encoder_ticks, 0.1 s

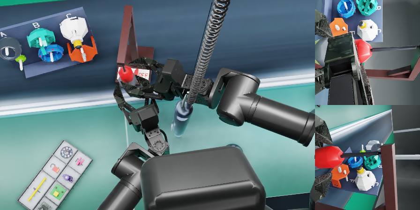R joints -39 -35 70 -98 -43 9 3, 470 101 229, 45 83 -34, 88 -47 1, 58. L joints 3 10 -42 -89 9 -7 59, 468 101 177, 94 29 -15, 29 -96 -2, 54. Camera 69 50 1217, 29 -3 -96, -11 -99 0
1605,1646,2844,934,1553,2155,2085,58,2078,2161,1568,1035,2150,1967,2718,54

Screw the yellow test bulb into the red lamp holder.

1598,1647,2847,950,1558,2146,2122,58,2086,2193,1567,1009,2165,1968,2679,41
